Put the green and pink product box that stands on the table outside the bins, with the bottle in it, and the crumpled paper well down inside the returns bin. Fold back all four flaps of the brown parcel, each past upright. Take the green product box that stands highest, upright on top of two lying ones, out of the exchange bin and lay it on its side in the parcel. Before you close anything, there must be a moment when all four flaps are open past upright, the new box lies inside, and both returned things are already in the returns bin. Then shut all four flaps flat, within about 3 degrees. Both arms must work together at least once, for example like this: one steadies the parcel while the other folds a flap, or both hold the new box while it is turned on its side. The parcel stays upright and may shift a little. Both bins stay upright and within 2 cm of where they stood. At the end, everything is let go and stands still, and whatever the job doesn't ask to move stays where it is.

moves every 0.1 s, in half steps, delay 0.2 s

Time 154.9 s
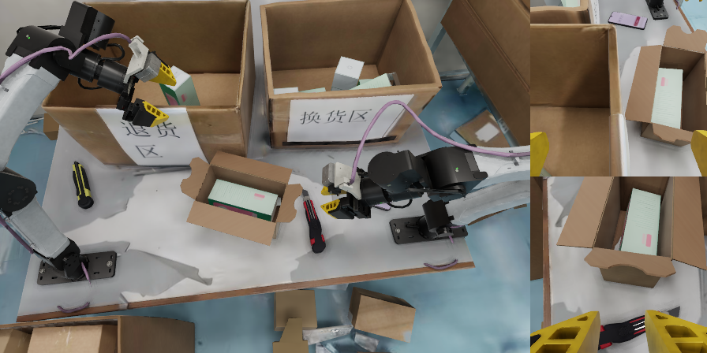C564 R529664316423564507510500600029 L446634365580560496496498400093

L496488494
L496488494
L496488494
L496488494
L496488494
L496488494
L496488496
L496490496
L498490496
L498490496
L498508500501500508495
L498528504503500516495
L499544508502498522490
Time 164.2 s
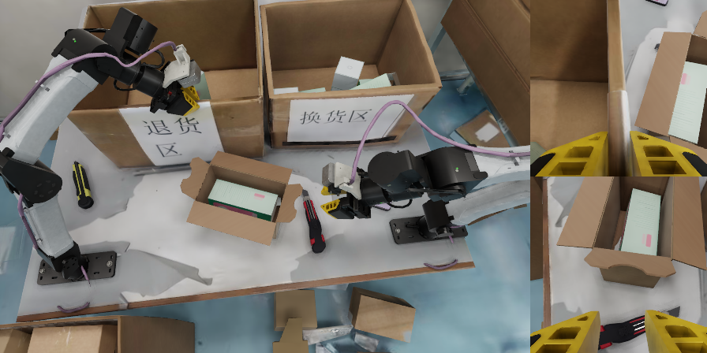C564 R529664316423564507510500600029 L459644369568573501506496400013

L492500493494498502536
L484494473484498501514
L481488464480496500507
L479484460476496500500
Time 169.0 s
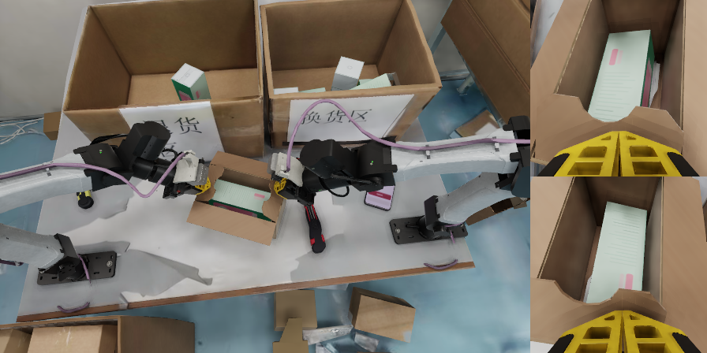C564 R503677329427567511514499599000 L463676331574567500491510401000

R482530505 L492528473474492504500
R488528503 L484522475473494506500
R496530502 L482510473473494506500
R510502503 L468484468471494508500
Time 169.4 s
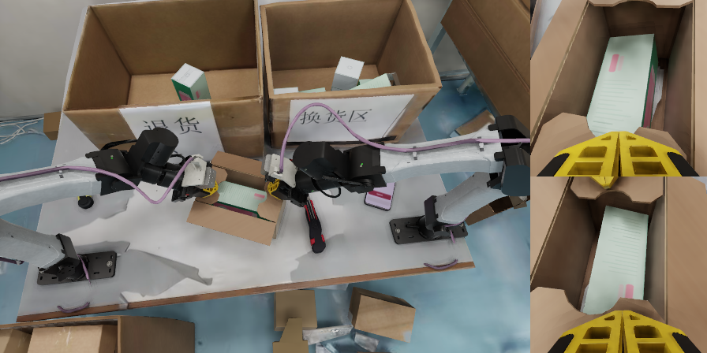C564 R500679330425566511514499599000 L467678331576565502492512401000

R520474506 L457460465471494510500
R547470514 L429456454471496510500
R571462521 L404452445471496508500
R575470522 L402456442473496506500
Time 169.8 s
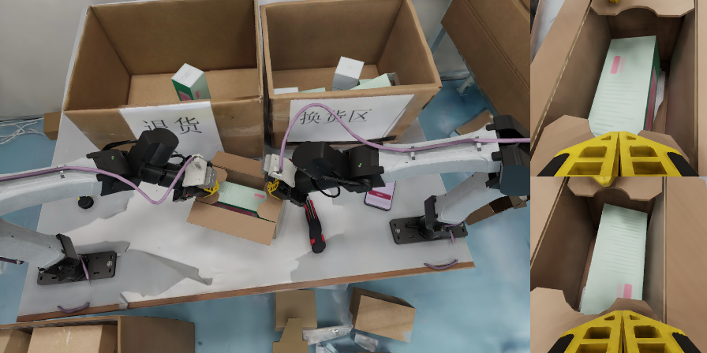C564 R501679330426566511514499599000 L467678331576565502493511401000

R585504518498496494500 L392484438471498508500
R589536517497494490500 L389510429469500510500
R587548517495494488500 L391522428467500512500
R565564515497494490500 L413540427469502508500
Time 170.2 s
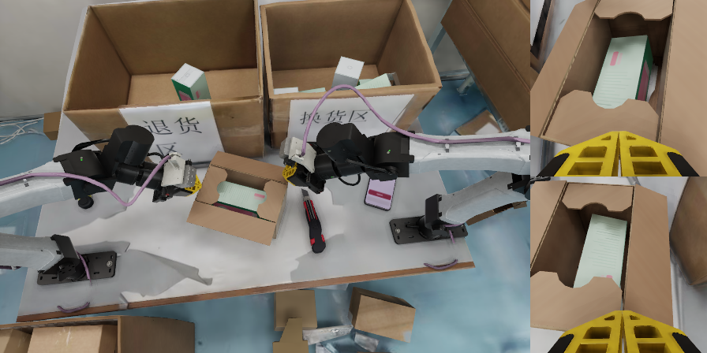C564 R511671335423563513516499599000 L456672328576564505495513401000

R539574511496492494500 L439556429469502506500
R522576506496490496500 L457560437470502504500
R511578511498492498500 L468558441472502502500
R501576514500492502500 L480550446476500496500
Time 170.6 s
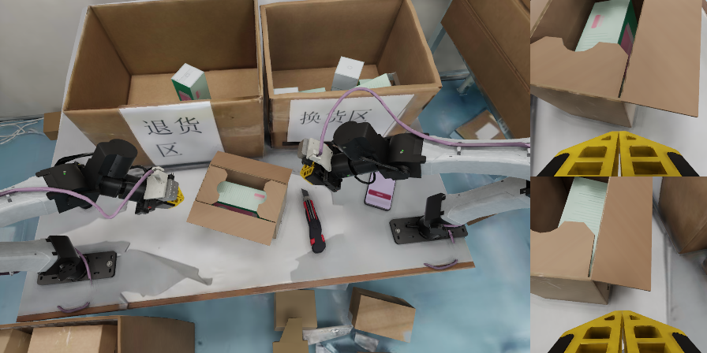C564 R521680339426566513517500599000 L445680323573568503495510401000

R497570512500492502500 L484538451478500494500
R483554513498494502500 L502524452478498494500
R465532513500494504500 L521506457478496494500
R465516509500494506500 L519498465478494496500
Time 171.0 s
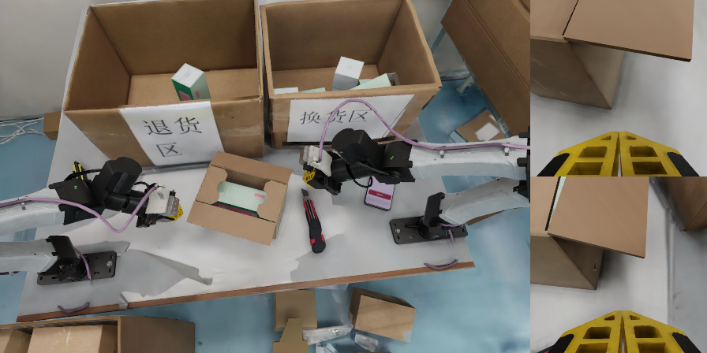C564 R523692342428568512516500599000 L443692318572569500493508401000

R463506509500494506500 L516502469476492500500
R459492511502496506500 L512500473476490504500
R457490513502496506500 L512502471476492504500
R469496508 L504498472476492504500
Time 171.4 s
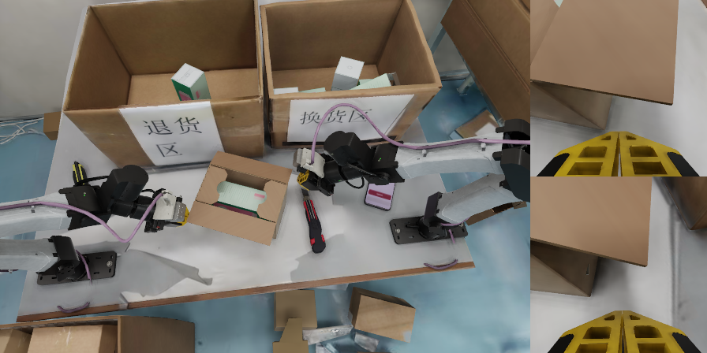C564 R519696343428568511515500599000 L449693316575566501491511401000

R477502506 L504490478476492502500
R482504505 L504486478476492502500
R478504504 L506490476476494504500
R477502506 L508486477478494504500
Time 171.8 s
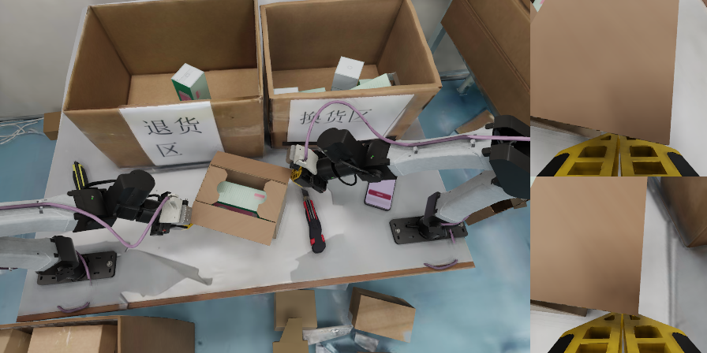C564 R515695345426566511515500599000 L451694314575566501492510401000

R477504506 L510484479478494502500
R479504506 L506484478478494502500
R484502503 L500486480476494504500
R486498503 L493486481476494504500
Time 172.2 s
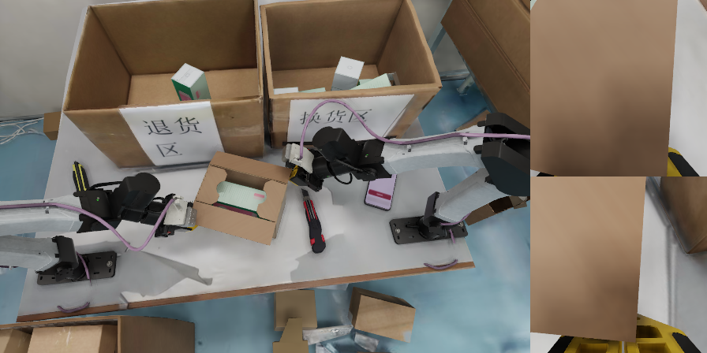C564 R512696346426567511515500599000 L454695313575567501492510401000

R488498501 L491486483478494504500
R490498501 L491486481478494504500
R490498501 L491486481478494504500
R490498501 L491486481478496504500
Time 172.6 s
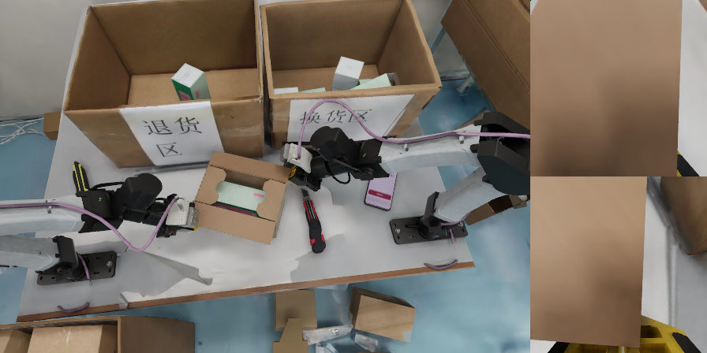C564 R512696346427567511515500599000 L455695313575567501493510401000

R490498501 L489486481476496502500
R490498501 L489486481476496502500
R490498501 L489486481476496502500
R492498499 L490486479476496502500
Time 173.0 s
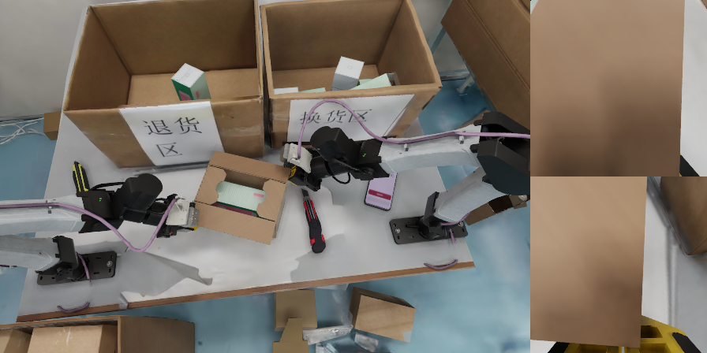C564 R511696346427567511515500599000 L455695313574567501493510401000

R494498500 L490486479476496504500
L490486477478498504500
L490488479480498504500
L490488479480498502500
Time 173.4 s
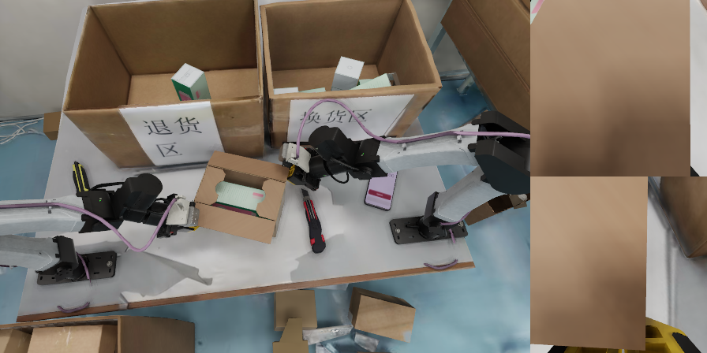C564 R511696347427567511515500599000 L455694313575567501494509401000

L488490479480498504500
L488490479480498504500
R494484500498496502500 L488478479480498502500
R492468503 L490466477480496502500
R490456503498494500500 L490456477480494502500
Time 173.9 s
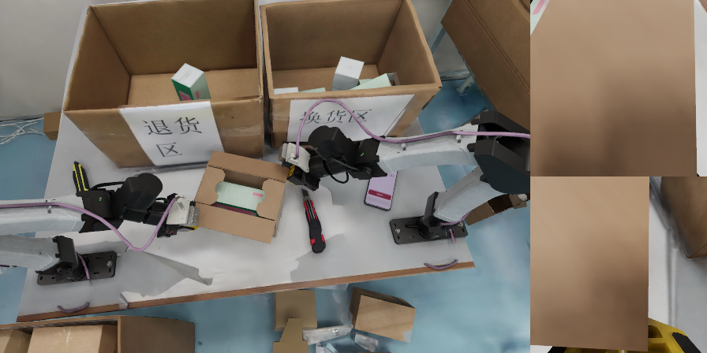C564 R510696347426567511514500599000 L455694313575567501494508401000

R494456502498492498500 L490448475482494503500
R502460498498494496500 L486452477482492505500
R503456492498494496500 L489448481484492503500
R501448482 L491444487486492501500
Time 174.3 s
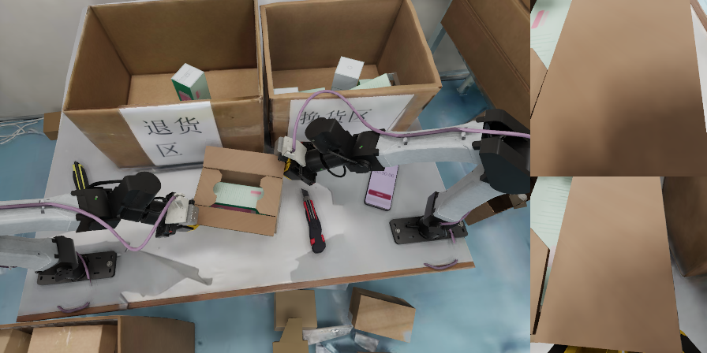C564 R507689348425566509512500599000 L455691312574567501495507400000

R500440478 L495440490486494499500
R497438466 L498434494488494497500
R493436455500498506500 L502430498488494493500
R488440447499498508500 L504434498491496491500
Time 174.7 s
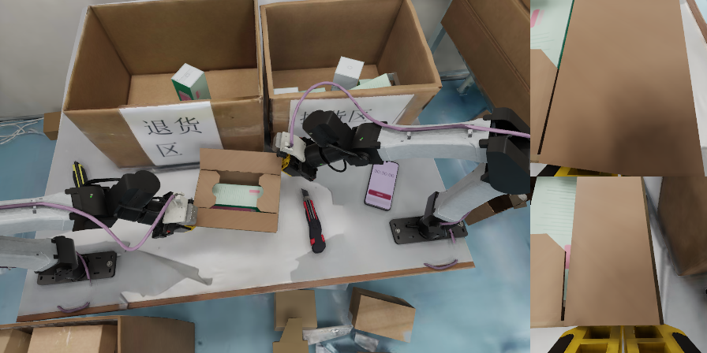C564 R508686348428569508511500599000 L454688311571570500496504400000

R482440442497500510500 L506438498493496487500
R479444438497500512500 L510438497495496486500
R475446436497498514500 L516434499495496482500
R471454436497498516500 L518432501496496480500
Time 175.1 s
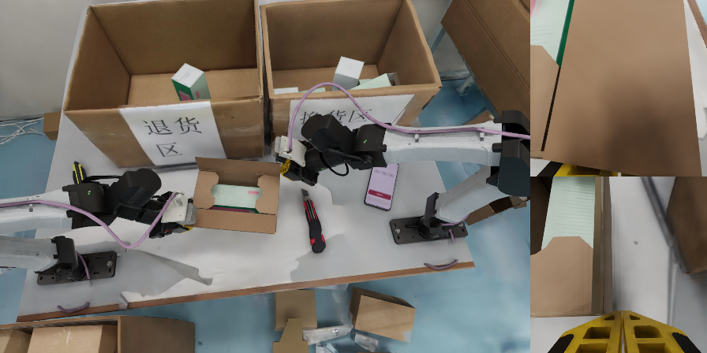C564 R508683343431572509511498599000 L453688311567574498497501400000

R469462435497496518500 L522430504498496478500
R466474443494494520500 L524430502498496478500
R466484447492492521500 L526428502498498476500
R468494451492490521500 L528428506498496476500
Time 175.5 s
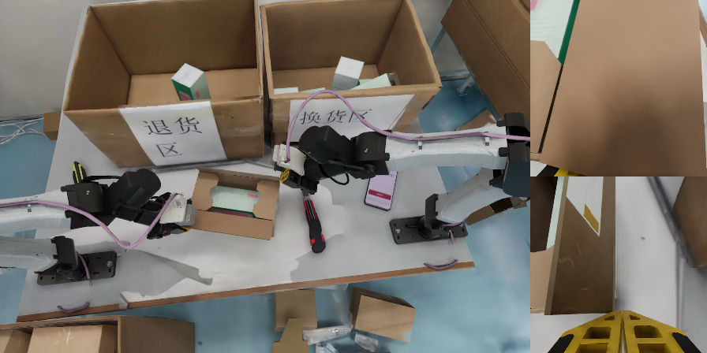C564 R508682338433573513514496599000 L452688310566575498497500400000

R468504451492488521500 L528428506498496476500
R473506454491488517500 L528428504500498476500
R480508450489486513500 L530428504500498476500
R484496445487484509500 L530428504500496474500
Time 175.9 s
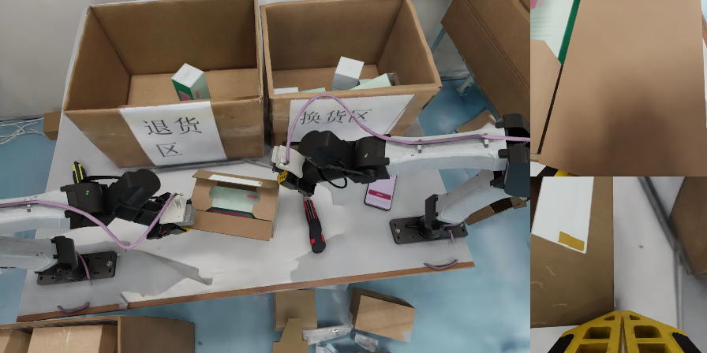C564 R506681338430570516517494598000 L451689310565576498497500400000

R485484439487484507500 L530428506500496474500
R487486439487484507500 L530428506500496476500
R487476435485484507500 L529428508500496476500
R487468433485482509500 L529428508500496476500
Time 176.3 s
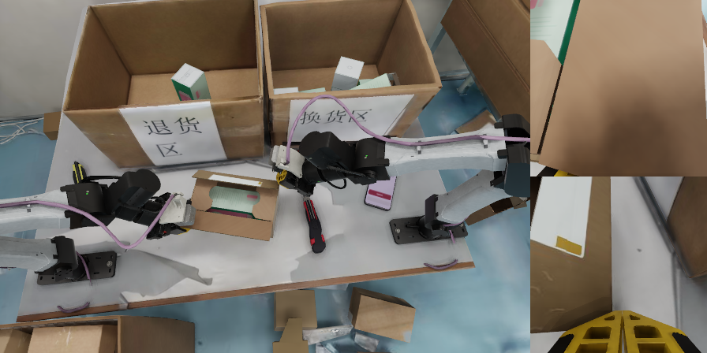C564 R506681338429569517518493598000 L451689310565576498497500400000

R487464433485482509500 L527428508500496474500
R487466437485484509500 L529428508500496476500
R494472447487486507500 L526430506498496476500
R506480476492498501500 L514444499495496484500
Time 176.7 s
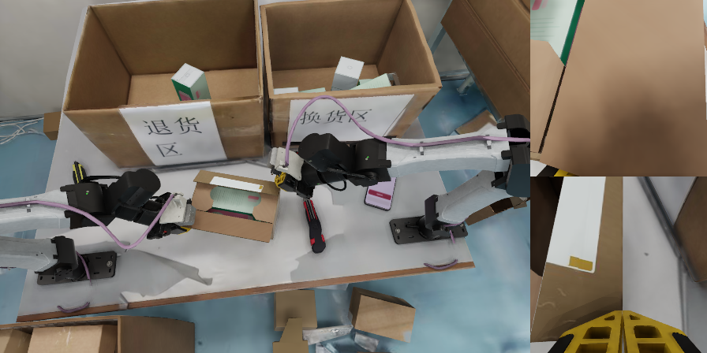C564 R504678333427567513513495599000 L452687310567574498496501400000

R511480489 L502460494493496489500
R513476491 L499468492490498493500
R515480491 L497468492490496495500
R517488493 L497468492490496495500
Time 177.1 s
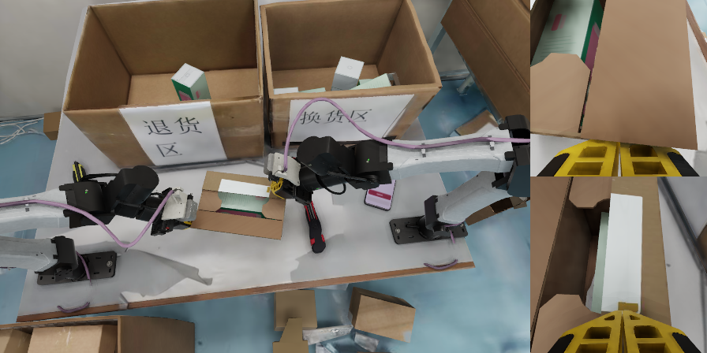C564 R502675328425566507508499600000 L455683312572570500497504400000

R518494497 L497468490488498495500
R518496499 L495470492488496495500
R518494499 L495470492488496495500
R518494499 L495470490488498495500
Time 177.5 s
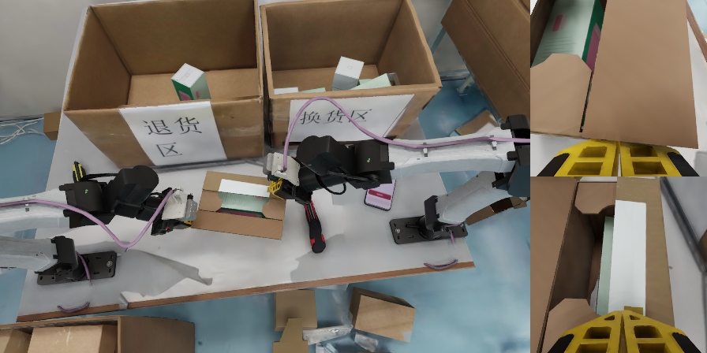C564 R501674327425566506508500600000 L456683312572569501497504400000

R518494499 L495470490488498495500
R516494499 L495470490488498495500
R516494499 L495470490488498495500
R516494499 L495470488488498495500
R516494499 L495472488490498495500
R516494499 L495482490490498497500
R514494499 L495492490492500499500
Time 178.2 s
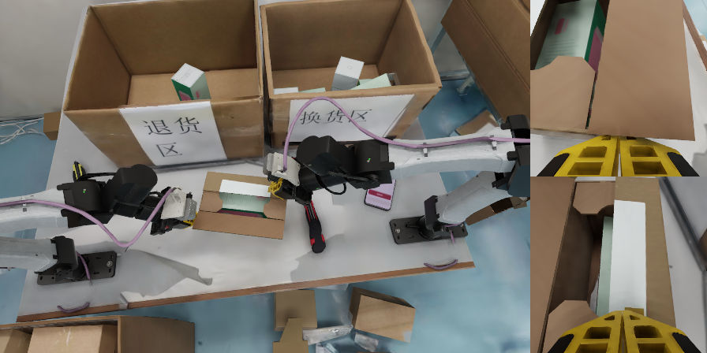C564 R502674327425566506508500600000 L456681312573568501497504400000

R512498501 L495494490492500501500
R508504503 L495494490492500501500
R506508502 L495494492492500501500
R504506504 L495496490492500501500
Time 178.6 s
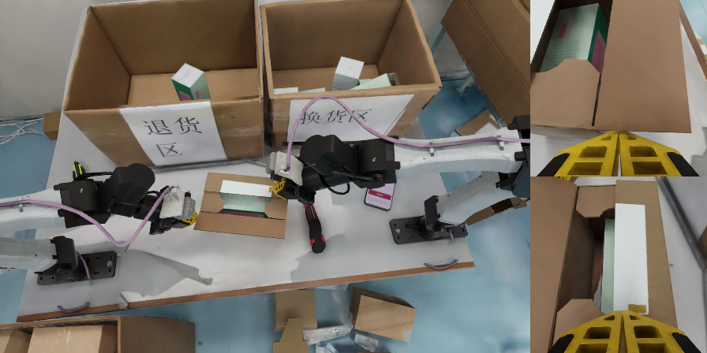C564 R503672326425566506509501600000 L456680312574567501498504400000

R504506504 L495496490492500501500
R504506504 L493498489492500501500
R504506504 L493498489492500501500
R504506504 L493498489492500501500
R504506504 L493498489492500501500
R504506504 L493498489492500501500
R504506504 L495498492492500501500
R502506504 L494502494494500502500
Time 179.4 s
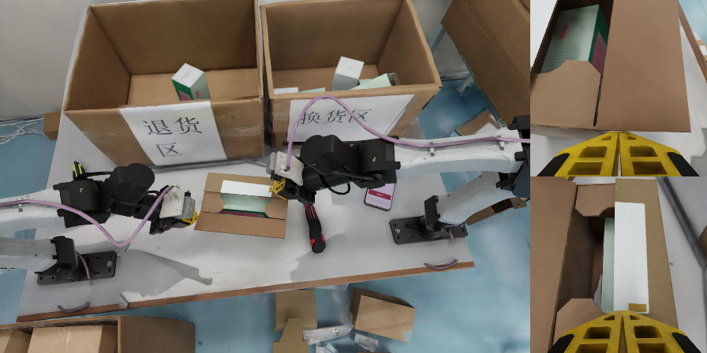C564 R503672326425566506509501600000 L456679312574567501498503400000

R502506502 L494504496
R502506502 L494506496
R502506502 L494506496
R502506500 L494506498
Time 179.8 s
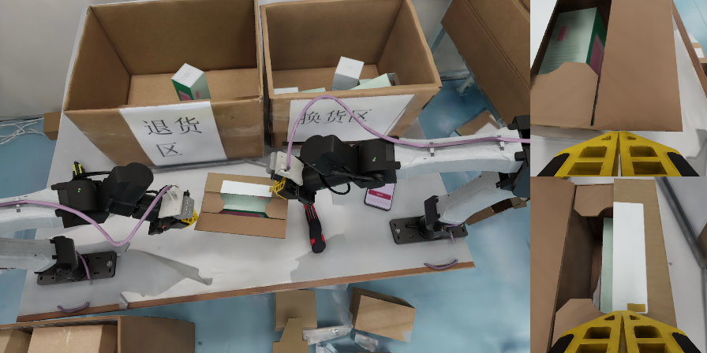C564 R503672327425566507509501600000 L456679311575567499498501400000

R502506500 L494508498
R502506500 L494508498
R502506500 L494508498
R502506500 L496508498
R493514481499498486500 L494508498
R485524461498496472500 L494508498
R478532450497494464500 L494508498
R478546452497496460500 L494508498
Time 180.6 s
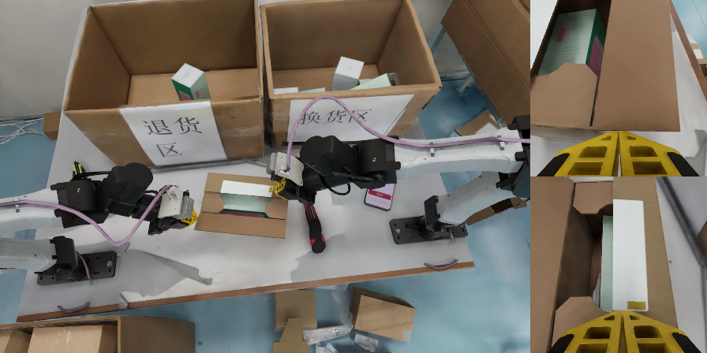C564 R503673325427568506509500600000 L456678311575566499498501400000

R496558474499500466500 L494508498
R507560490500502476500 L496508498
R510554501499502486500 L496508500
R506550502501502492500 L496508500
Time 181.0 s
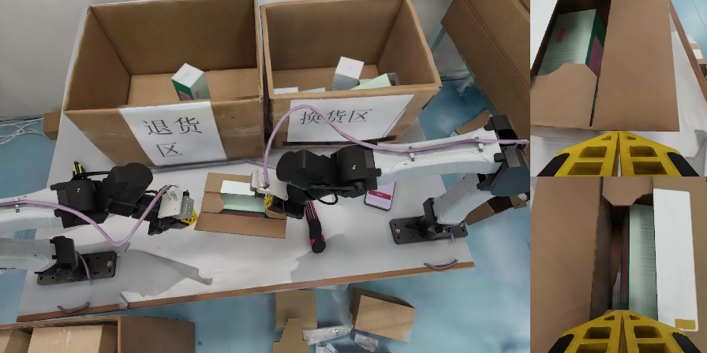C564 R499676318437578503506501600000 L456678311575566499498501400000

R504546502501502492500 L496508500
R498532502 L496508500
R494522502 L496508500
R494522502 L496508500
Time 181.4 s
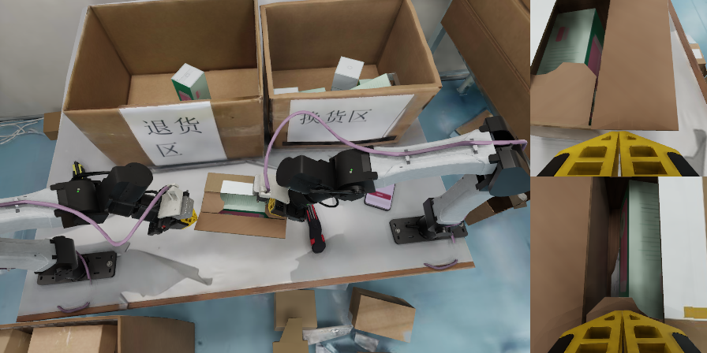C564 R501680318440580504506500600000 L456678311575566499498501400000

R494522500 L496508500
R494522500 L496506500
R494502504 L485508487500490502500
R495484508 L472512476500480502500
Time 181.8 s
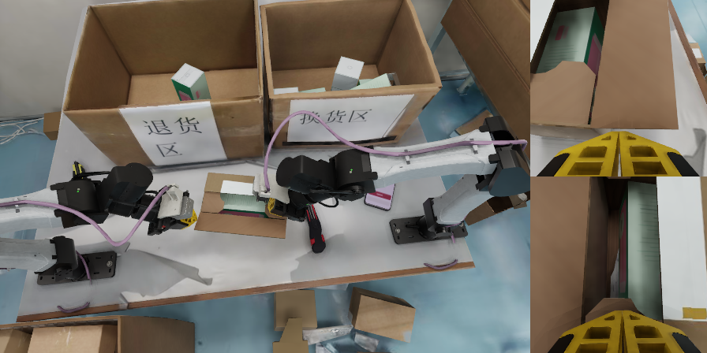C564 R501680318440580504507500600000 L455679311574567499498500400000

R496474524 L479518464500464504500
R499472540 L495522462499452508500
R504488556 L514526469499442510500
R509502567498496494500 L521526482501432508500
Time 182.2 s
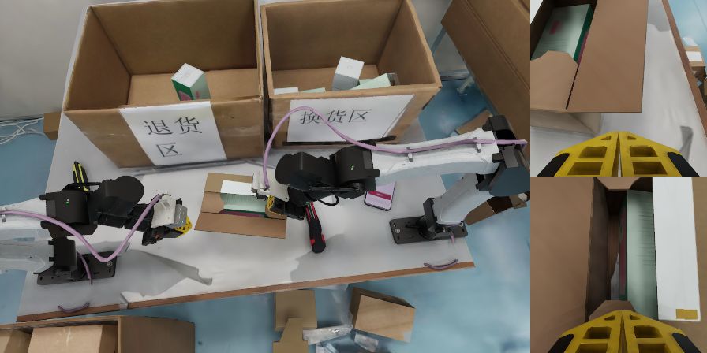C564 R500676319439579504508500600000 L453678304575566502504499400000

R508514553498492496500 L534522505502430506500
R503522536498490498500 L545508519504430502500
R499520512498490498500 L534496531506446498500
R498528502498490498500 L529496538506458496500
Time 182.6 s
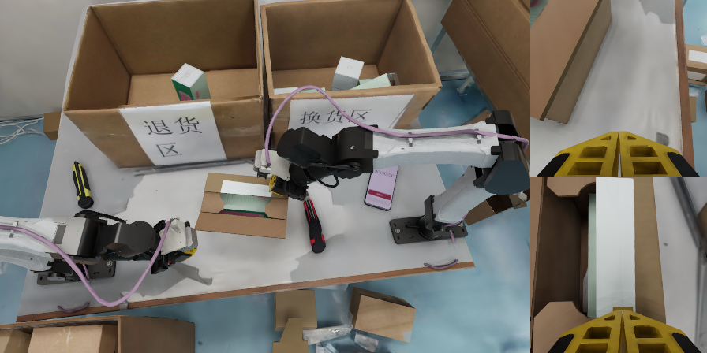C564 R502675331441580507511500599000 L457683295568572516524499403000

R496532498498490498500 L523502538508468499500
R496536498498492498500 L527506534508474501500
R496530498498494498500 L520504528508482501500
R494528498498494498500 L518500525508484499500
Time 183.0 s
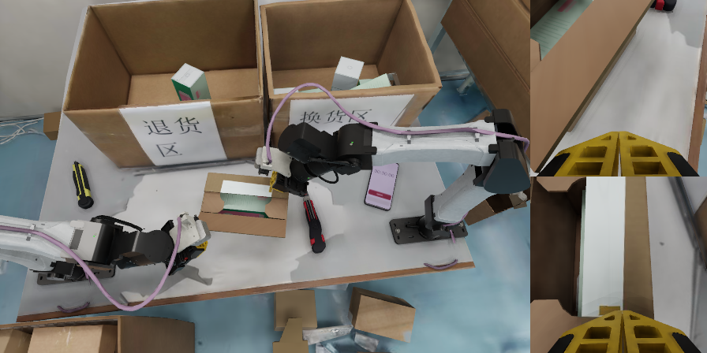C564 R502677332441580506509500600000 L463683298564571528541498409000

R494526500498494498500 L518498521508486499500
R494530500498494498500 L522500524508486499500
R496532498498494498500 L522500524508486499500
R496534500498494498500 L520500526506486498500
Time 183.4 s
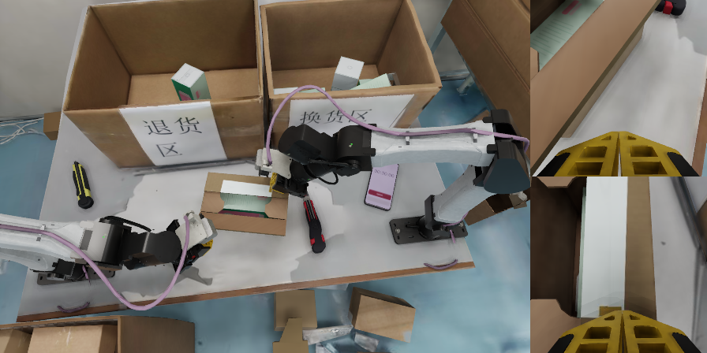C564 R502678332440580506509500600000 L465683299563572531545499411000

R496532500498494498500 L520500526506484498500
R494528500 L516500525508486499500
R494524502 L510500523508488499500
R496524502 L504500520508490501500
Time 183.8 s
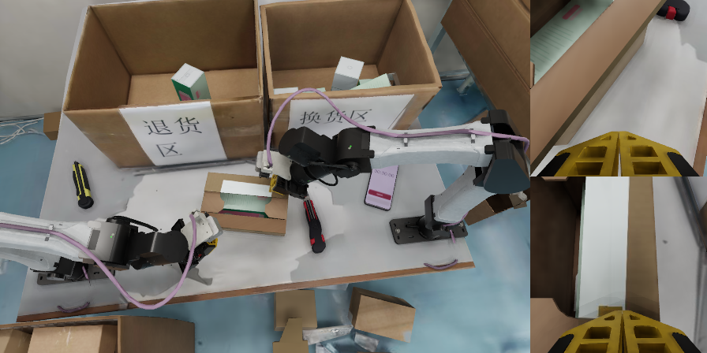C564 R502680332440580506508499600000 L468683300562572532548499412000

R496524500498496496500 L504500520508490501500
R498524500498496496500 L504500520508492501500
R498524500498496496500 L503502518508492501500
R498524500498496496500 L503504518508492501500
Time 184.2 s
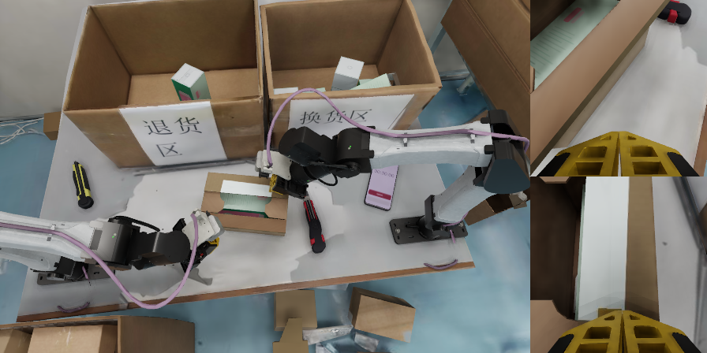C564 R502680332439579506508499600000 L469683300562571533549498413000

R498524500498496496500 L503504518508492501500
R498524500498496496500 L503504518508492501500
R498522500498496496500 L503504518508492501500
R498516500 L503504518508492501500
R502516500 L501504516506494500500
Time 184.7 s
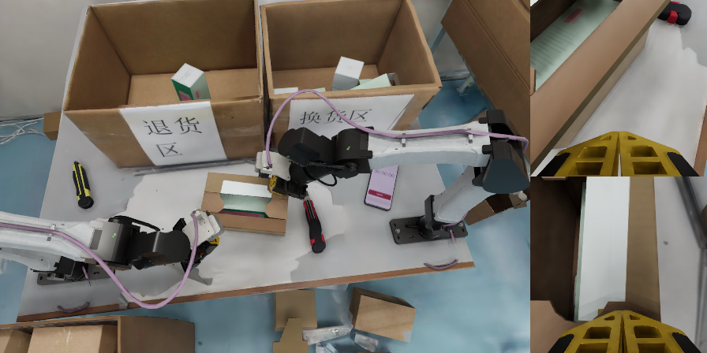C564 R501680332440580505508499600000 L469683300562571534549498413000

R504516498 L501502512506496500500
R504516498 L502500506
R504516498
R504516498498500494500
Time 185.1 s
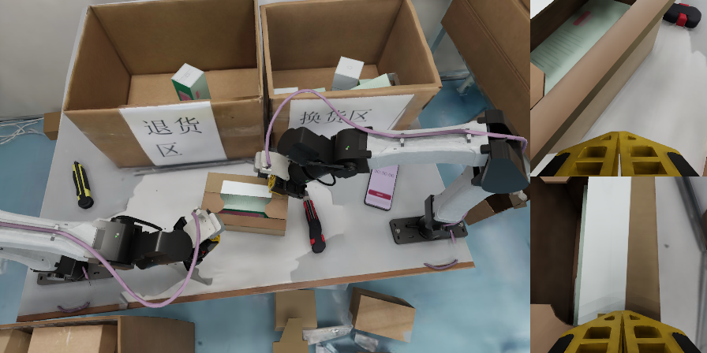C564 R501681332439579505507499600000 L469683302561570537551501414000

R504516498498500494500
R506516498498500494500
R506516498498500494500
R506516498498500494500
R506516498498500494500
R504516498498500494500
R504516498 L500488502
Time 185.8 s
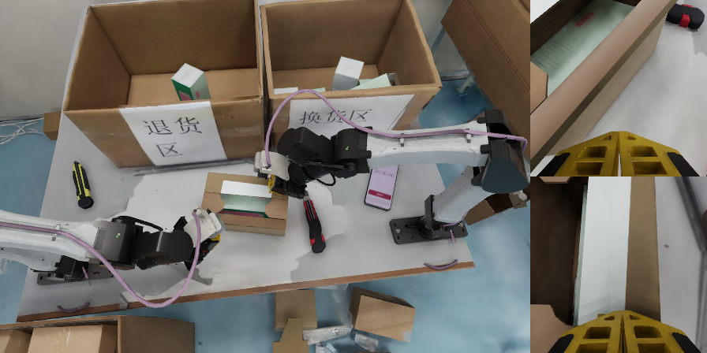C564 R501681332439579505507499600000 L469684303560570538552501415000

R506516498 L500476506
R506516498498500494500 L501466510
R506516498498500494500 L497462514
R506516498498500494500 L495464518
R506516498498500494500 L491464519
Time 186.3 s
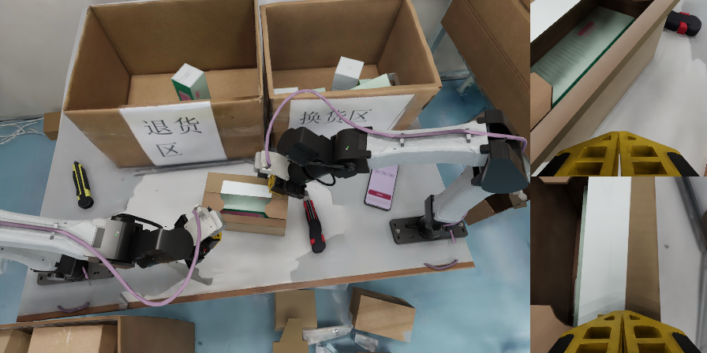C564 R501681332439579505507499600000 L470680304561569539552501415000

R506516498498500494500 L490462521
R506514498 L492462521
R506514498 L494464526496504502500
R506514498498500494500 L494468530496506502500
